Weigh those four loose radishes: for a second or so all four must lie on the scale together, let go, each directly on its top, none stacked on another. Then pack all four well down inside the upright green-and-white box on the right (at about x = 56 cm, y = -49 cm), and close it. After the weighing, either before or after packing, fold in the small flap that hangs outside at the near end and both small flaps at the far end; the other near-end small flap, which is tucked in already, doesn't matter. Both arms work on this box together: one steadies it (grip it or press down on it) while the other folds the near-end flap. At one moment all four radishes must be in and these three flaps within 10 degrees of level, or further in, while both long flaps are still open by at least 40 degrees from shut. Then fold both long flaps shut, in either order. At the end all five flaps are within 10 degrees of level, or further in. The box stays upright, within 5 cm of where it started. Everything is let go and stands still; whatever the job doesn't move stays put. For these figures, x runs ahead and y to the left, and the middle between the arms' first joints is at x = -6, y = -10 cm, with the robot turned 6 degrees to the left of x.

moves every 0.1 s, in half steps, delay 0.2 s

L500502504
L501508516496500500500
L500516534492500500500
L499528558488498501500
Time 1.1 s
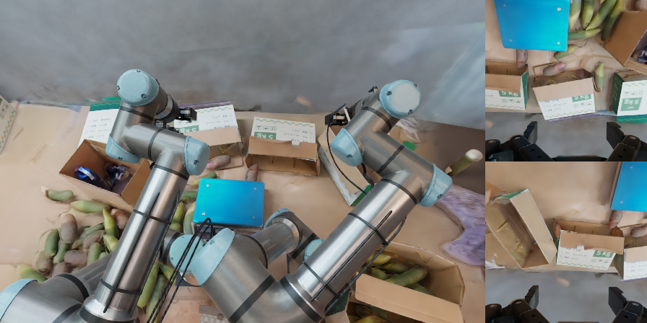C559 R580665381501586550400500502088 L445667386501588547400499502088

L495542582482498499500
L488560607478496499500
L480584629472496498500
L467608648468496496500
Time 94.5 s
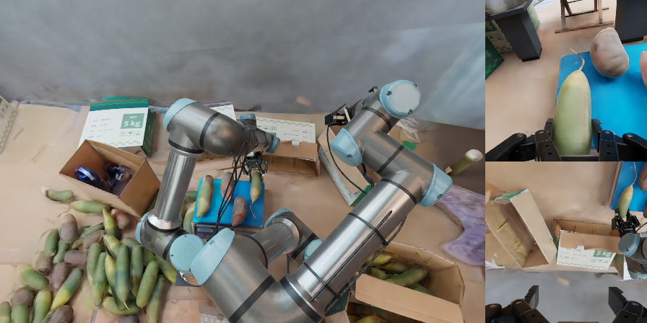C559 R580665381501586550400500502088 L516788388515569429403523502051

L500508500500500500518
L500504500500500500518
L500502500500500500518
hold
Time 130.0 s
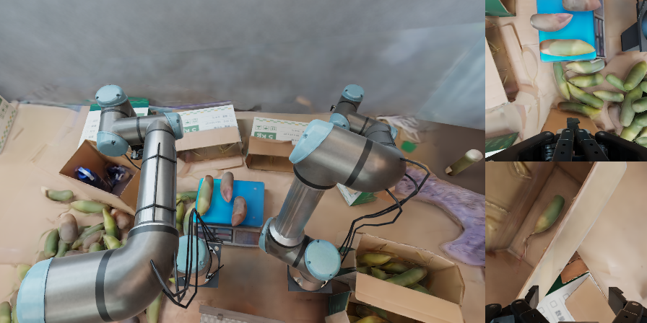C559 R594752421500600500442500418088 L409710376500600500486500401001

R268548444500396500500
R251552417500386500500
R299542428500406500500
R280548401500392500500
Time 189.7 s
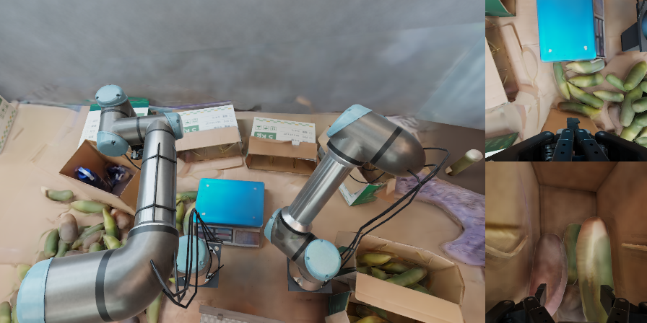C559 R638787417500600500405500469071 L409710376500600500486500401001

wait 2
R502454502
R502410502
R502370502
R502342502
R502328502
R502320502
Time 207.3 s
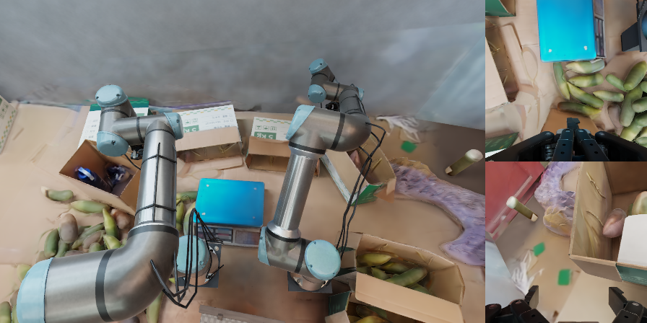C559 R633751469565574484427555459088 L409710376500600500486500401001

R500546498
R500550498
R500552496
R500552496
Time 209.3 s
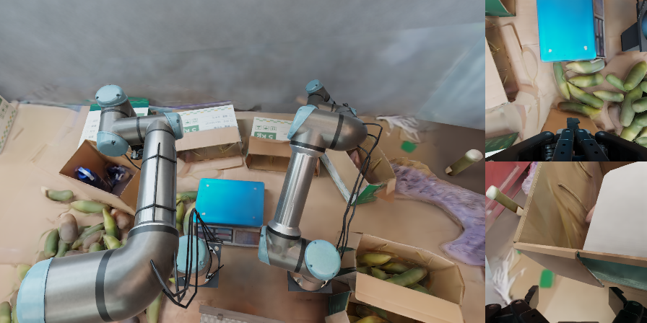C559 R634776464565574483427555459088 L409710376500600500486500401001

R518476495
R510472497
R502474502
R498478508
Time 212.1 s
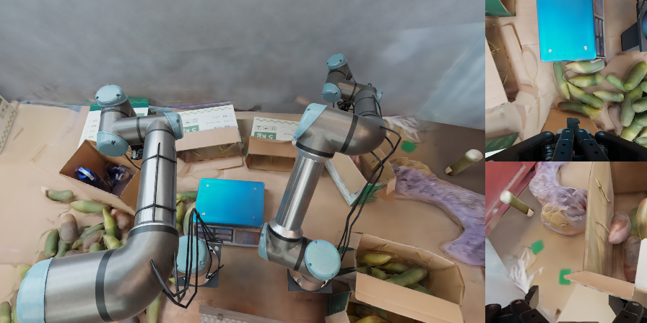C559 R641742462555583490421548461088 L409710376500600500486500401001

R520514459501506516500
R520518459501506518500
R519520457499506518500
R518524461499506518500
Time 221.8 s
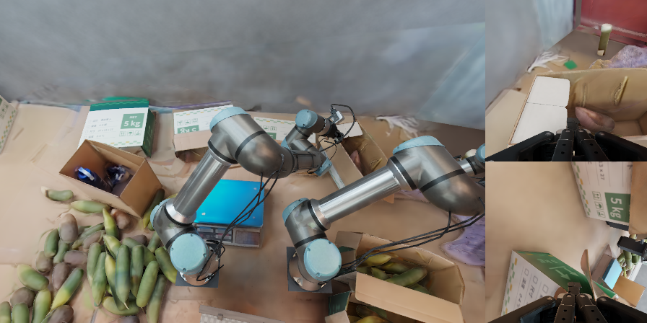C559 R682761370422562491447428455000 L619749428572565522528502404001

L511504489
L506502496
hold
hold
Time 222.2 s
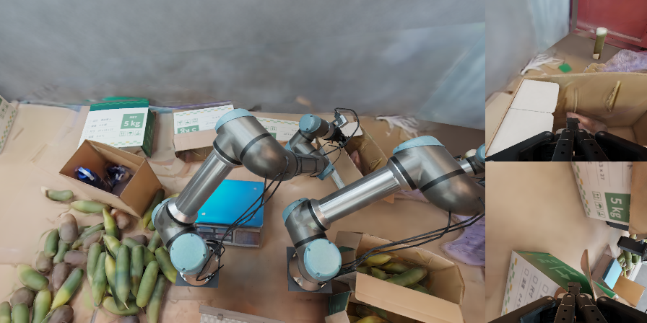C559 R682761370422562491447428455000 L622749426574564521528500404001

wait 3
R494510498 L500504500
R490522499 L498510500
R484532497 L498514500
R480538497 L498516500
R478540497 L498518500
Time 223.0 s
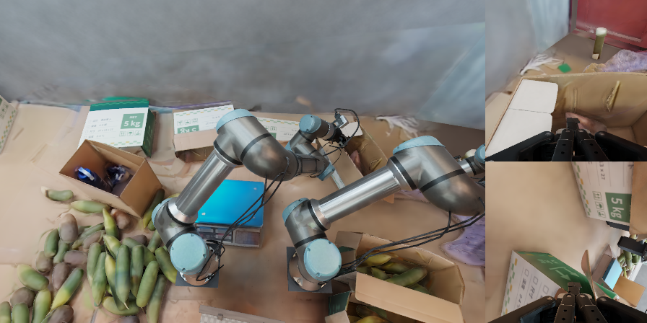C559 R682763370422562491447428455000 L622750426574564521527500404001

R478538499 L498518500
R478538499 L498518500
R478538499 L498516500
R478540499 L498514500
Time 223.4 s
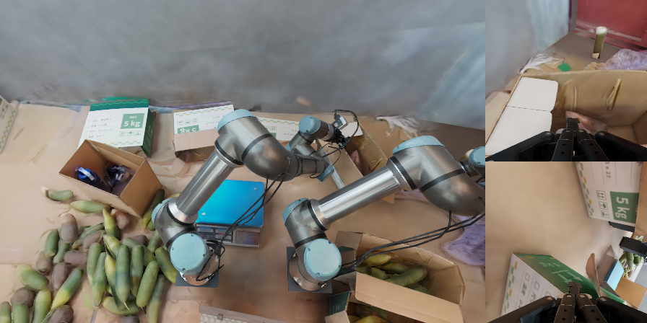C559 R679768369422562491447428455000 L622752426574564521527500404001

R476542499 L498514500
R476542499 L498514500
R478540499 L498512500
R474528496 L498512500
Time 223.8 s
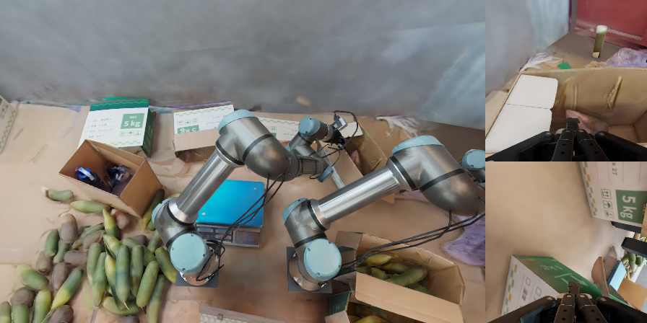C559 R677773369422562491447428455000 L622754426574564521527500404001

R470520494 L498512500
R467510492 L498512500
R467504492 L498510500
R467500492 L498510500
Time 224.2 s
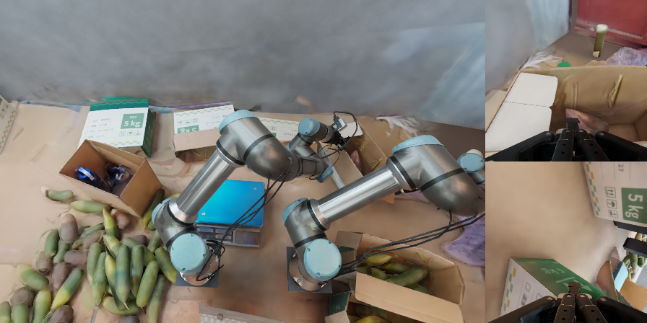C559 R673776368422562491447428455000 L622755426574564521527500404001

R474500494 L498508500
R478498493 L498508500
R480498493 L498506500
R479498491 L498506500
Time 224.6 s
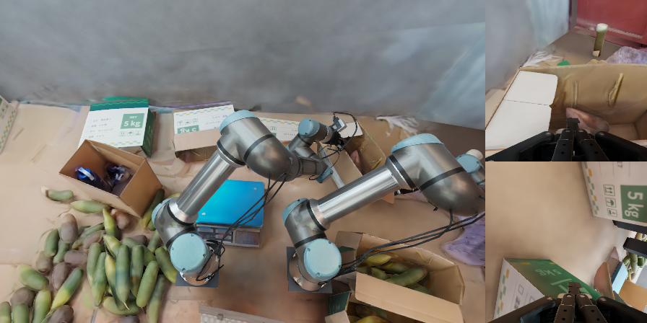C559 R670776367422562491447428455000 L622756426574564521527500404001

R481498491 L498506500
R481498491 L498506500
R483498491 L498508500
R486498493 L498508500
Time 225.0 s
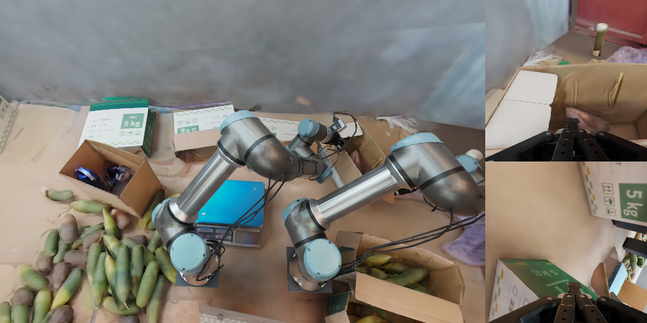C559 R668776367422562491447428455000 L622756426574564521527500404001

R490498493 L498508500
R492498492 L498508500
R494496492 L498508500
R496496492 L498508500
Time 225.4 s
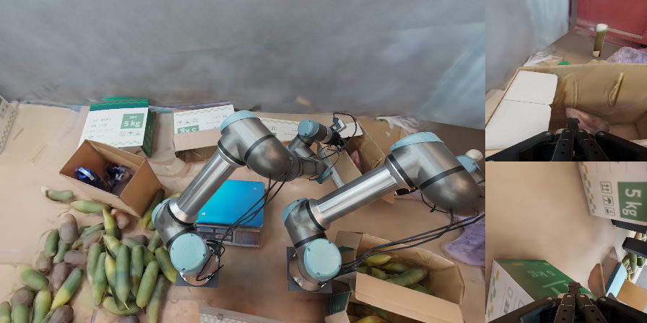C559 R666776366422562491447428455000 L622756426574564521527500404001

R498494492 L498506500
R498494492 L498506500
R498494492 L498506498
R498494492 L498506498
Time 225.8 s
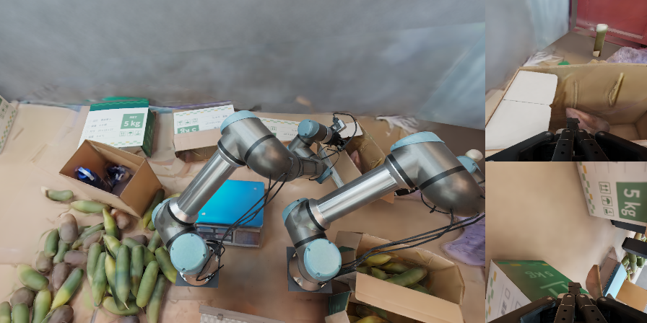C559 R665775365422562491447428455000 L623756426574564521527500404001

R498494492 L498506498
R498494492 L496506500
R498496492 L496506500
R498496492 L496506500
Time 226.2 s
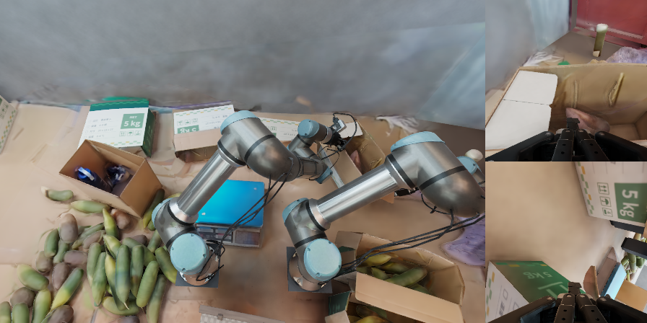C559 R665775364422562491447428455000 L623757426574564521527500404001

R498496492 L496506500
R498494492 L498506498
R498496492 L498506498
R500496494 L498506498
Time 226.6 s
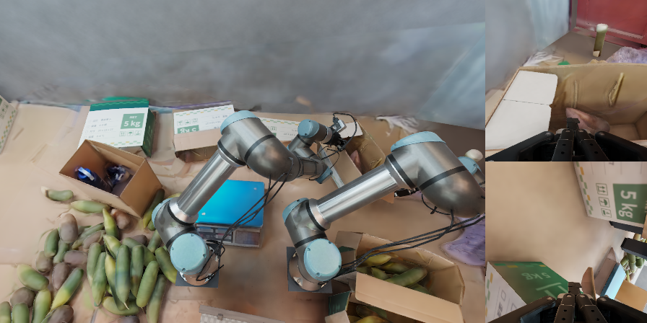C559 R665774363422562491447428455000 L623757426574564521527500404001

R500498496 L498506498
L496506500
L496506500
L496506500
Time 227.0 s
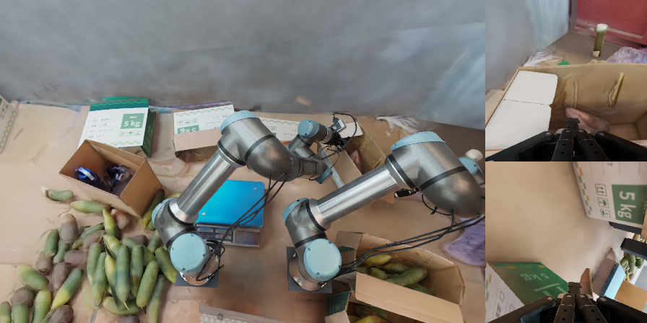C559 R665774363422562491447428455000 L623757426574564521527500404001

L496506500
L498506498
R497488488 L498506498
R497476478 L498506498
R496460474 L498506498
R496448472 L496506500
R499436476502500496500 L496506500
R499426480504500494500 L496506500
R498418492505500490500 L496506500
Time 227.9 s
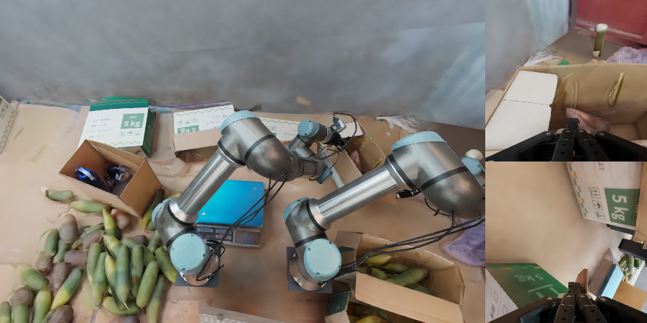C559 R664769360423563491447428455000 L623757426574564521527500404001

R498412502505500488500 L498506498
R491410519505496480500 L498506498
R488412533502494474500 L498506498
R479420551502500464500 L498506500
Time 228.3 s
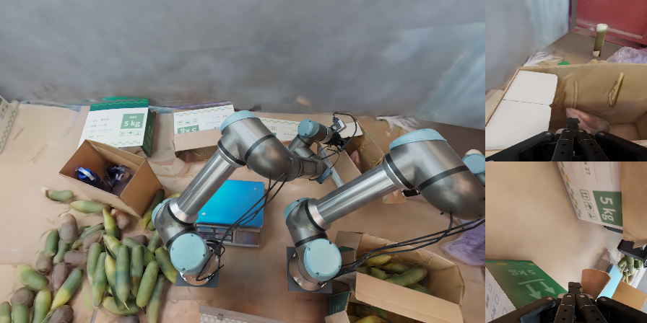C559 R665759358426566493444432454000 L623757426574564521527500404001

R476428562501506454500 L496506500
R474448562503508458500 L496506500
R474464560504510464500 L496506500
R475478556504508472500 L498506500
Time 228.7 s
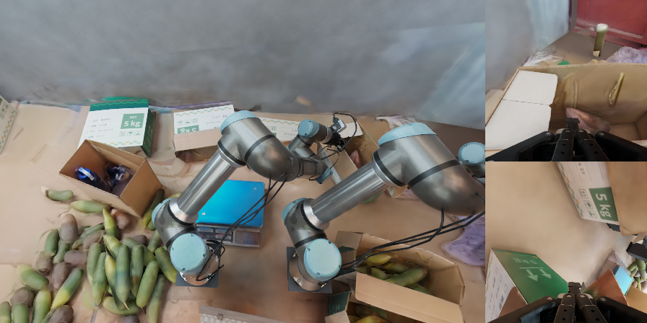C559 R662750364437577493434442453000 L623757426574564521527500404001

R477486551503508476500 L498506500
R480492541503506482500 L498506500
R480500541503506482500 L498506500
R482506539503506484500 L496506498
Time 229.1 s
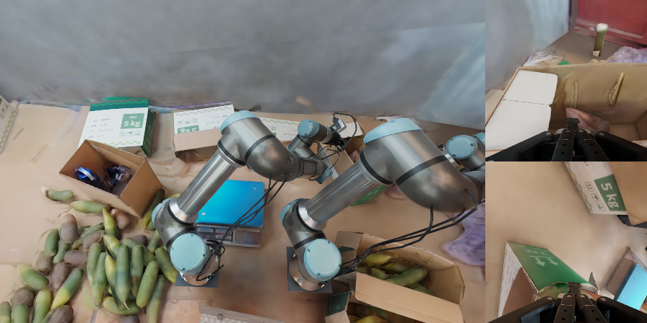C559 R660747371447585496425451455000 L623757426574564521527500404001

R480512541503506482500 L496504498
R481516543503508482500 L496506498
R484514537503506486500 L496506498
R486520535503506484500 L496506500
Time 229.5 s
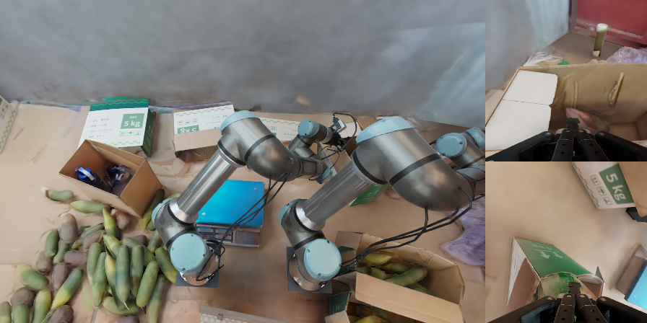C559 R658748375453588498421457456000 L623757426574564521527500404001

R486526531503506484500 L498504500
R486532531503508482500 L498504500
R488532529503508482500 L498504500
R489536525505508482500 L498504500
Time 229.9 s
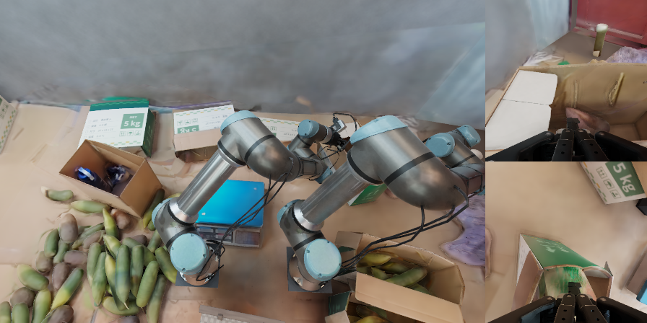C559 R656750379459591501417463458000 L623757426574564521527500404000

R491540521505506482500 L498506500
R493540516505506484500 L496506498
R495498512503504488540 L496506498
R496454508502502492540 L496504498
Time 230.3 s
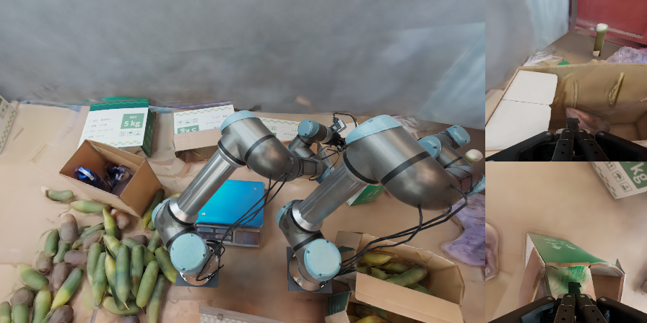C559 R655755381467594503413471460000 L623757426574564521527500404000

R519426509500502496540 L496504500
R541410512500500498540 L496504500
R569408516500500498540 L498504500
R587410519500500500540 L498506500
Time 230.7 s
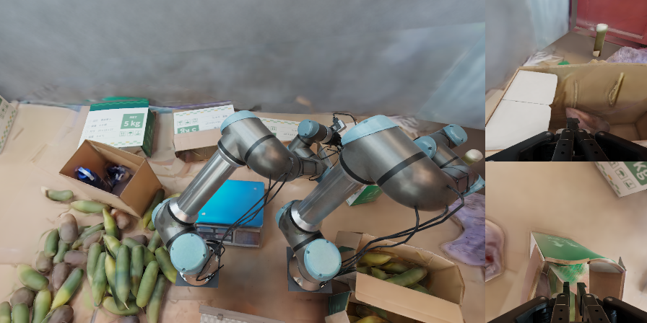C559 R656750382470595504412474461027 L623757426574564521527500404000

R573434516500500500540 L498506500
R553458511500500500540 L498506500
R530478506500500500537 L496504500
R516490503500500500524 L496504498
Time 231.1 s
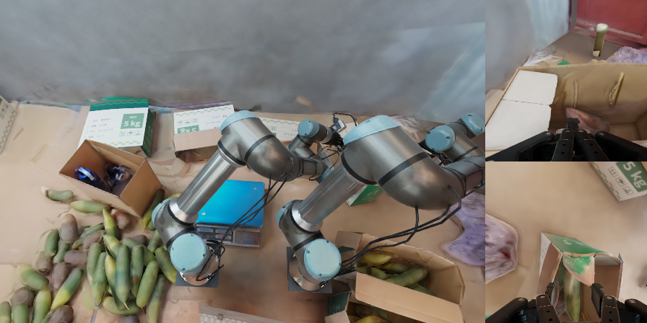C559 R665740384470595504412474461064 L623757426574564521527500404000

R508498502500500502510 L496504498
R504500502500500502507 L496504498
L496506498
L498504500
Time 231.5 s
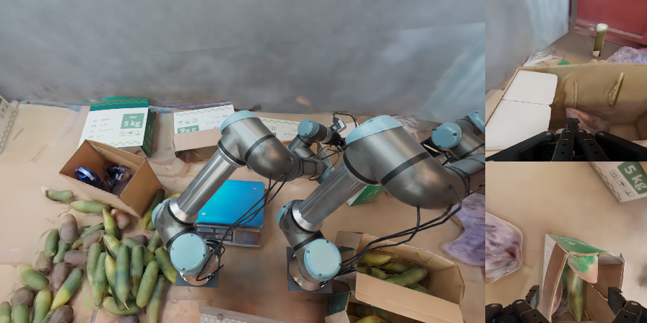C559 R667738385470595504412474461088 L623757426574564521527500404000

L498504500
L498504500
L498504500
L498504500
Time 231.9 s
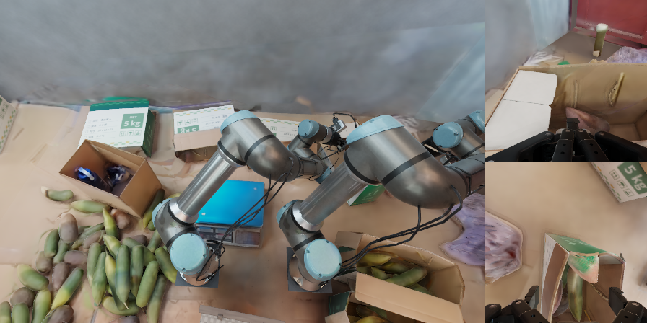C559 R667739385470595505412474461088 L623757426574564521527500404000

L498504500
R500502500 L496504500
R500508504498504506500 L496504500
R498516508497508516500 L498504500
R499524516496512528500 L498504500
R501532522494516540500 L498504500
R502538528493522553500 L496504500
R502544532490528563500 L496504498
R504548536488532571500 L496506498
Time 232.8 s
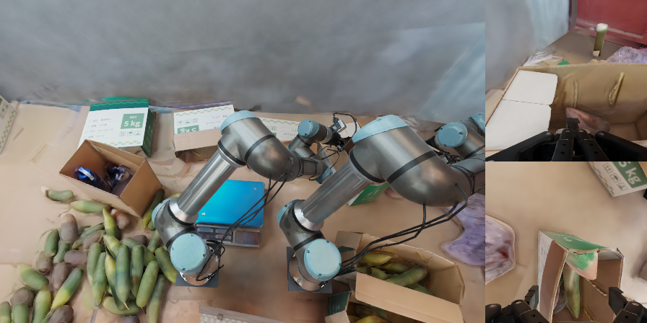C559 R666742387458591505414462466088 L623757426574564521527500404000

R504548540485538577500 L496506500
R508548542481540583500 L498504500
R511546543479544587500 L498504500
R515546545475546590500 L498504500
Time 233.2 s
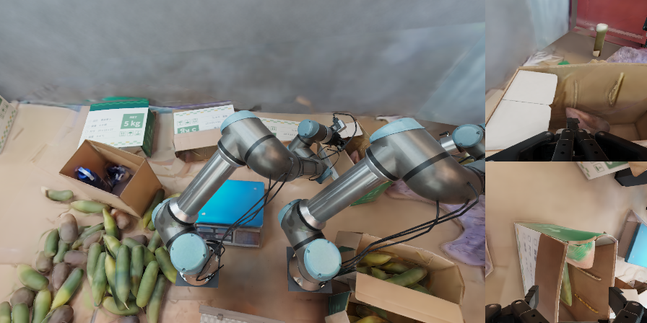C559 R667748391434574508426436480088 L623757426574564521527500404000

R519544547473548590500 L498504500
R525544547469548590500 L498506500
R529542544469548588500 L498504500
R533542542467546584500 L496504500
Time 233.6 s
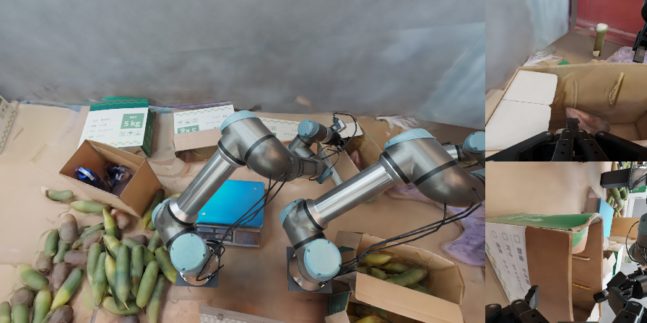C559 R668753397413546517453412499088 L623757426574564521527500404000

R534542538467542580500 L496504500
R534542536468538572500 L496506498
R532540530472534566500 L496504498
R530536526475530556500 L496504500
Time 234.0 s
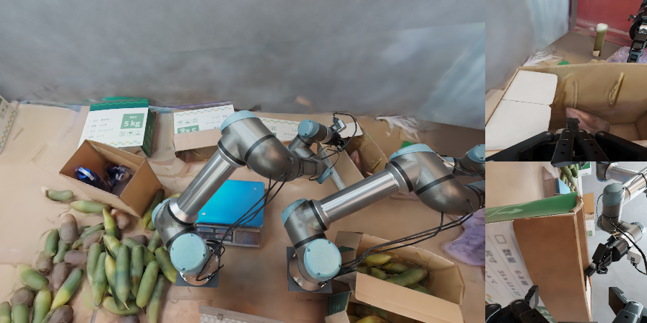C559 R672758402406517530487402518088 L623757426574564521527500404000

R525530521479524545500 L498506500
R519522515484516533500 L498504500
R513516509489510521500 L498504500
R508510506493506512500 L498504500
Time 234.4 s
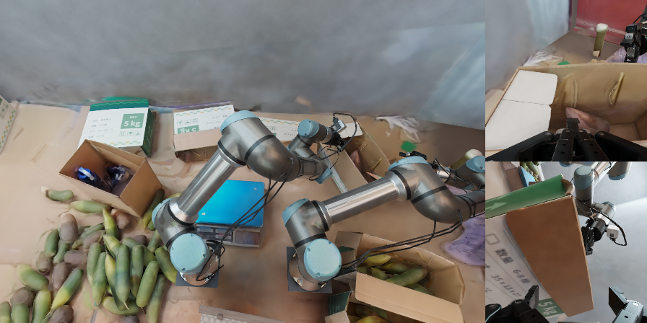C559 R675762405408500540512405527088 L623757426574564521527500404000

R504504502496504506500 L498504500
L498504500
L496504500
L496504498
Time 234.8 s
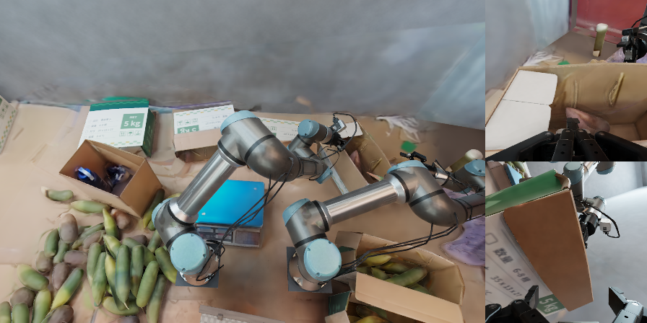C559 R676763406409497542517406529088 L623757426574564521527500404000

L496504500
L496506498
L496506500
L498504500
L492468494
L487432491
L466410470
L447394451
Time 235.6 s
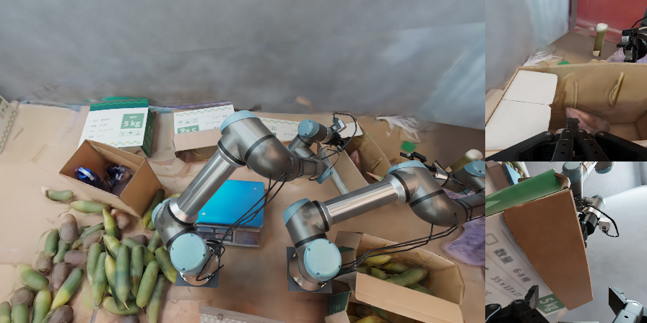C559 R676764406410496543518406530088 L622756425574564521527500404000

L430396432
L417400421
L411402413
L409404411
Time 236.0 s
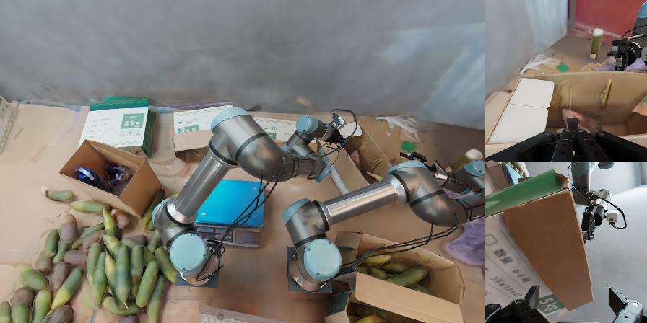C559 R676764406410496543518406530088 L616744419574564521527500404000

L430426432
L451450453
L472470474
L485484487
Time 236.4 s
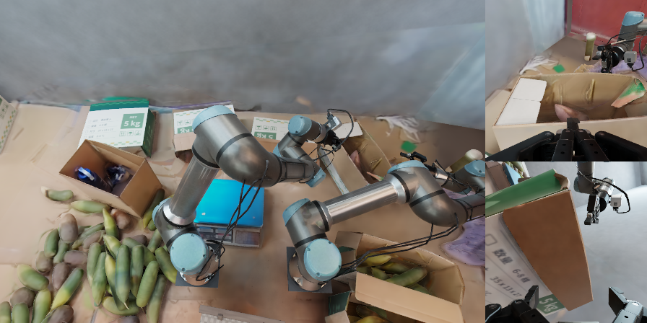C559 R676763406410496543518406530088 L606734410574564521527500404000

L492490494
L496492496
L498494498
hold
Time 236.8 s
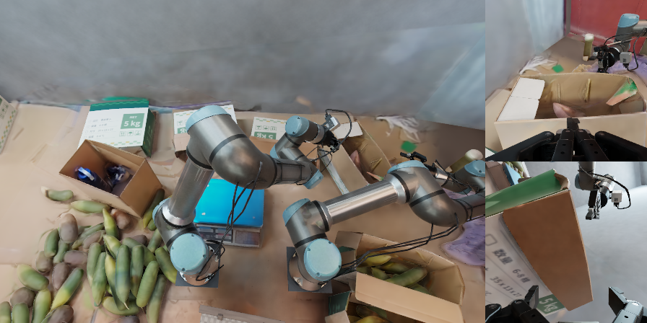C559 R676763406410496543518406530088 L604732408574564521527500404000

hold
hold
hold
hold
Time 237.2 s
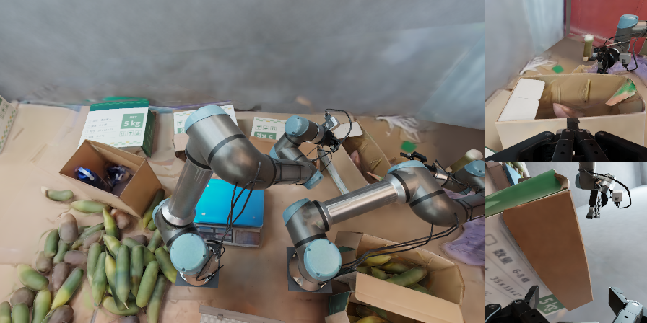C559 R676763406410496543518406530088 L604731408574564521528500404000

L506508498498502498500
L519524491498510494500
L537550478495522488500
L552578461495534480500
L559604442494548472500
L556626425496558464500
L543640407498564460500
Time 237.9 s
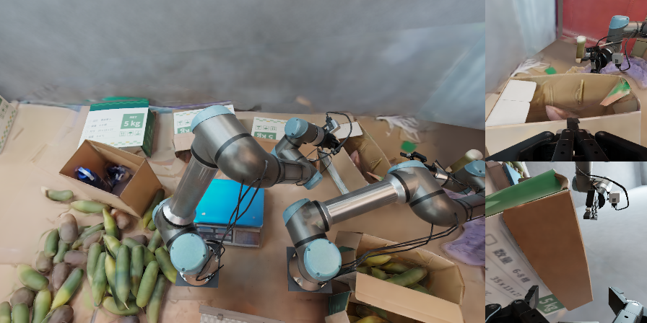C559 R676763406410496543518406530088 L609738405579560512518497402000

L522646397499568456500
L497646388501566456500
L477634389501562458500
L464616400502552464500
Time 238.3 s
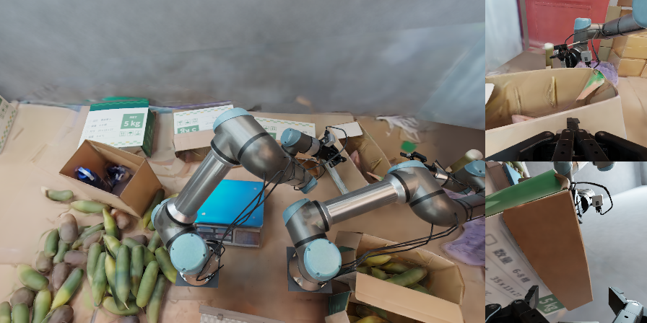C559 R676763406410496543518406530088 L614754394588546489490495401000

L465588422502540472500
L473558448501526482500
L482536469501516490500
L489520485500508494500
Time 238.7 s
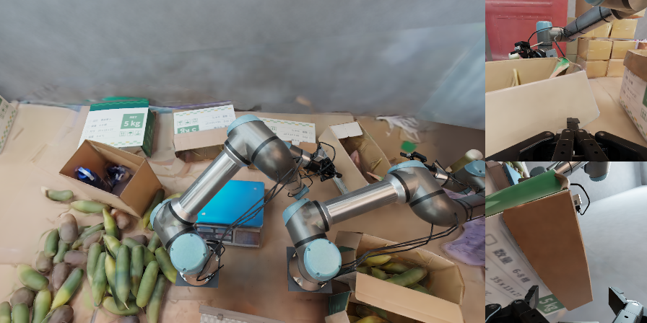C559 R676763406410496543518406530088 L611767383590533471469499405000

L494510492
L496506498
L498504500
hold
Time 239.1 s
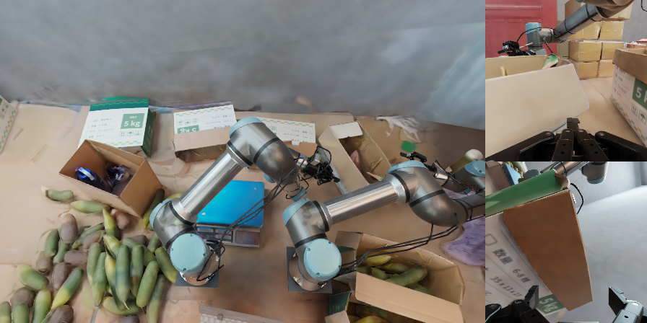C559 R676763406410496543518406530088 L610769381589531468466500406000

hold
hold
hold
hold
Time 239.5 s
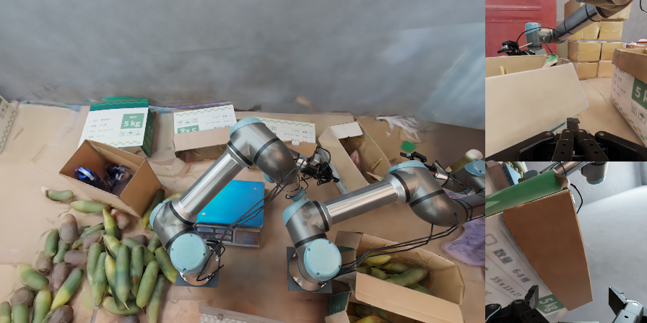C559 R676763406410496543518406530088 L610770381589531467466499406000

R492508498
R486516495
R480522493
R478520493
R482516495
R480510493
R480506493
